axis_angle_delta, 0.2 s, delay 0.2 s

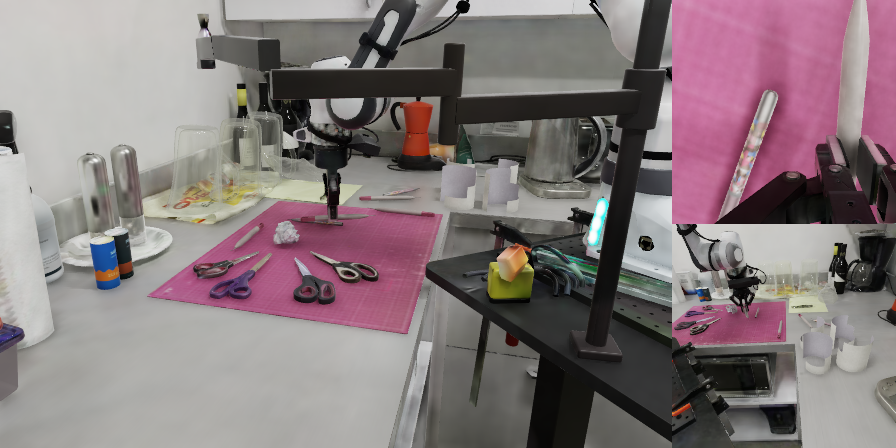R 519 292 45, -1 -2 -100, -94 34 0, 12. Camera -506 759 413, 86 -40 -33, -42 -91 0

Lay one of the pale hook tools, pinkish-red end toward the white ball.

position: -4.5 -3.7 -2.2; rotation: 0.11 -0.02 0.99 13.7; gripper: 0.0
